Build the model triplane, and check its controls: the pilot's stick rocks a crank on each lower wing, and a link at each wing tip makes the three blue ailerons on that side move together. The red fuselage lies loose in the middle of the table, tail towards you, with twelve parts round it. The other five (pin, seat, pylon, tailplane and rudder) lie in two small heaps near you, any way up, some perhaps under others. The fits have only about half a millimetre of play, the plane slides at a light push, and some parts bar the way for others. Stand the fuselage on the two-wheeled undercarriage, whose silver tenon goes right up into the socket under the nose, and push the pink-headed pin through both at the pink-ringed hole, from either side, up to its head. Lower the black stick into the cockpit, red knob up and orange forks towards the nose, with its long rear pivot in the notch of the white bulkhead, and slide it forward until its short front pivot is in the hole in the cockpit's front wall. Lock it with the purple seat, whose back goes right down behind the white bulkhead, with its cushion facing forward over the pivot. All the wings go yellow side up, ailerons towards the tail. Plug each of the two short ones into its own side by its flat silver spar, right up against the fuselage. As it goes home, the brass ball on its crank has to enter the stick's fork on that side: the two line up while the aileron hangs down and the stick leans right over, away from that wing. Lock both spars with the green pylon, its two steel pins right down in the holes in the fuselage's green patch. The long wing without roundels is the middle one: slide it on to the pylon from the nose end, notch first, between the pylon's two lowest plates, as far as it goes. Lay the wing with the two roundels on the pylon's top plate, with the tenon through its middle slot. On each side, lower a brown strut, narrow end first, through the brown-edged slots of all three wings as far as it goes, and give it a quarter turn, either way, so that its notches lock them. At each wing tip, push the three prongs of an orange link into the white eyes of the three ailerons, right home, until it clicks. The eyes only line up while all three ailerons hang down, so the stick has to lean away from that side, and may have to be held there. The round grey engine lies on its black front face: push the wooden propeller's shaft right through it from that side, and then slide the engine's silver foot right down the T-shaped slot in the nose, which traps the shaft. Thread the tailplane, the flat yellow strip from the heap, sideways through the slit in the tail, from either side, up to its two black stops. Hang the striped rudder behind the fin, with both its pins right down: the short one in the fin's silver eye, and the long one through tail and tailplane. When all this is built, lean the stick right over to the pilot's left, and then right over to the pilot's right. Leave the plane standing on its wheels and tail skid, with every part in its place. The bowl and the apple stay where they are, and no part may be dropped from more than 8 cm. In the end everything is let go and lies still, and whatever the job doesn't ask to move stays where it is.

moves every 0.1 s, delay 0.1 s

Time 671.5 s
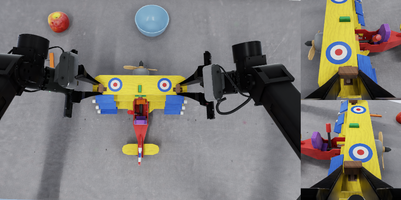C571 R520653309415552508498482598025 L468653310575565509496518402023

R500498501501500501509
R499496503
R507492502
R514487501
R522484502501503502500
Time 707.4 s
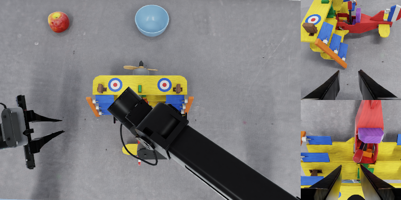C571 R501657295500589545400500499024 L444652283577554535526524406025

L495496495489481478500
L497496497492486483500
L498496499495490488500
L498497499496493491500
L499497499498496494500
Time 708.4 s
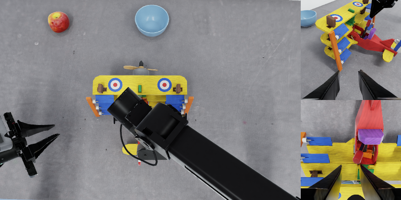C571 R501657295500589545400501499024 L442651281579539548552500415025

hold
hold
hold
hold
R497507502
R494513503499500501500
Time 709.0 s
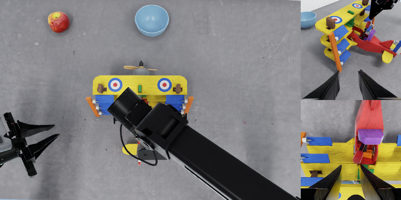C571 R501658295500590544400501499024 L442651281579538548552500415025

R492516503
R494515503
R490510503
R485506502
R481502501
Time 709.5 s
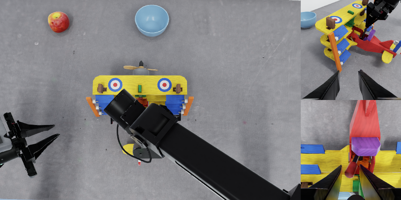C571 R496664296499590543400500499024 L442651281579538548552500415025

R482500500
R486500500
R494501500
R496500500
R495500501
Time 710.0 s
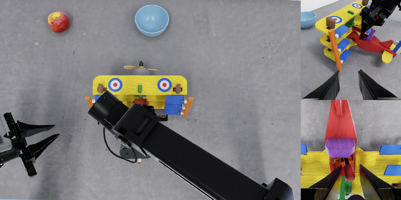C571 R490664296499590543400499499024 L442651281579538548552500415025

R493500501
R494501500
R494500500
R494500500
R496500501
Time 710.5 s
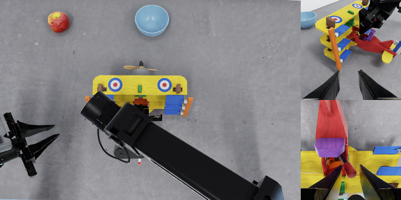C571 R486664296499590543400499499024 L442651281579538548552500415025

hold
hold
hold
hold
R508501501
R516501500
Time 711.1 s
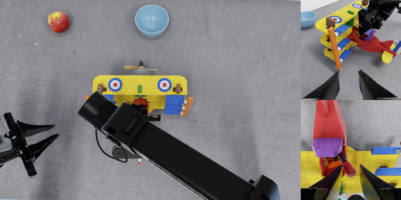C571 R486665296500590543400500499024 L442651281579538548552500415025

R522499501
R522496503
R514496503
R512498501
R512499500
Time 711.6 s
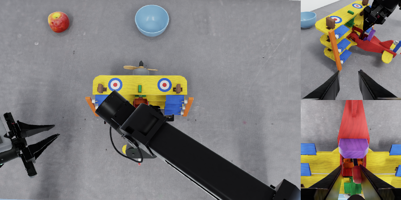C571 R495665296500590544400500499024 L442651281579538548552500415025

R513498501
R508497502
R506497501
R507498500
R509498500
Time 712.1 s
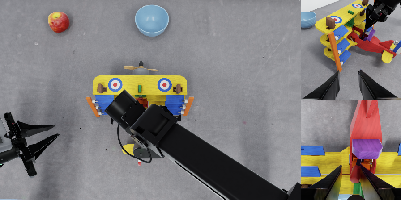C571 R500665296500590543400501500024 L442651281579538548552500415025

R506498501
R505498501
R506498501
R506497500
R503497500
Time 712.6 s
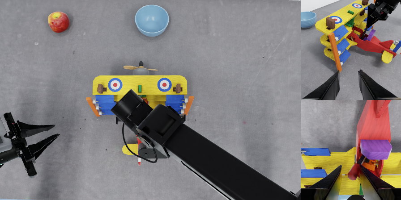C571 R502665296500590543400500499024 L442651281579538548552500415025

R502498500
R502498500
R502498500
R502498500
R502498501
R501499501
hold
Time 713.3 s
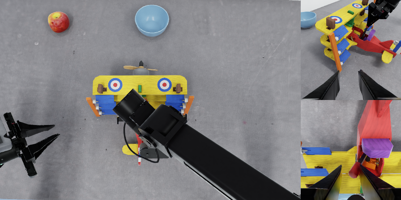C571 R502665296499590543400500499024 L442651281579538548552500415025

hold
R499494499
R498487498
R501483496499502502500
R504482493498504504500
R508488493495508508500
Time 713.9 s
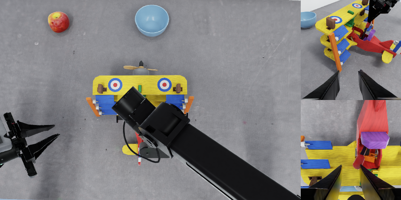C571 R503659295498590543400498501024 L442651281579538548552500415025

R509494493493511512500
R511499493491513515500
R511500493490514516500
R510499493490515518500
R510498493490516518500
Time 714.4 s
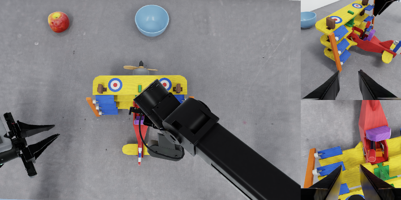C571 R510657293487593533405479523024 L442651281579538548552500415025

R510498493489517519500
R510498493489517520500
R511498493489517521500
R511497493489518521500
R511496493488518522500
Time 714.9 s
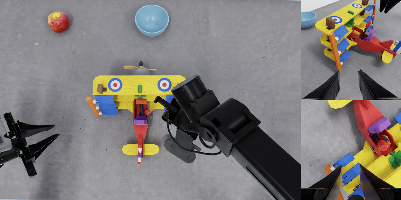C571 R518657290468591525425460553024 L442651281579538548552500415025

R511496493488519523500
R512495493488519524500
R512494493488520524500
R513494493487521526500
R514493492486522527500
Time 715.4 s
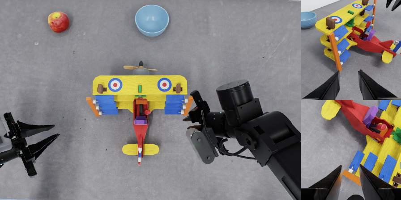C571 R527656286446581523464452580024 L442651281579538548552500415025

R516492493485523528500
R516491493485523529500
R517491493486523529500
R517491493486523529500
R518490494486523529500
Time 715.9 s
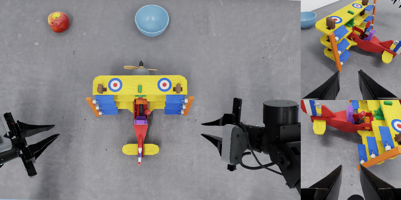C571 R538655282427559534518468593024 L442651281579538548552500415025

R518490494486523529500
R514490496489518523500
R510491498492513518500
R506492499495509513500
R504494498496506510500
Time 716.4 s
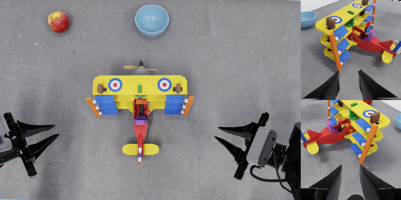C571 R545653280423542548551495586024 L442651281579538548552500415025

R502494499498503506500
R500496500499501504500
R499496500500500503500
R499496500
R498496500
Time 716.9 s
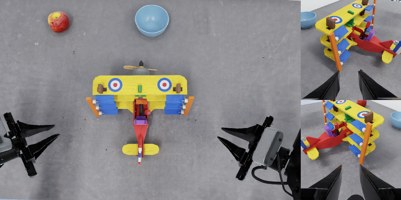C571 R546652280423540550555500584024 L442651281579538548552500415025

R498497500
R498498500
hold
hold
hold
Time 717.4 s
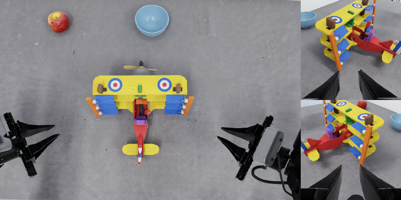C571 R546651280422538550554500584024 L442651281579538548552500415025

hold
hold
hold
hold
hold
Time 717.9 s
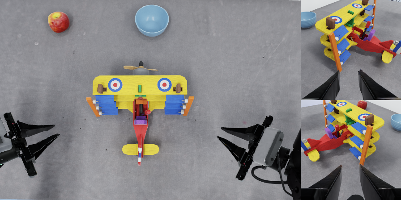C571 R546651280422538550554500584024 L442651281579538548552500415025

hold
hold
hold
hold
hold
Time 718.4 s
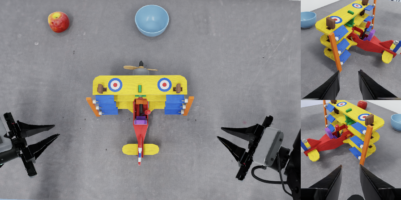C571 R546651280422538550554500584024 L442651281579538548552500415025

hold
hold
hold
hold
hold
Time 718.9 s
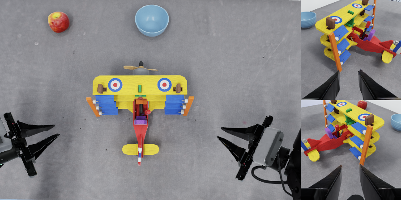C571 R546651280422538550554500584024 L442651281579538548552500415025

done
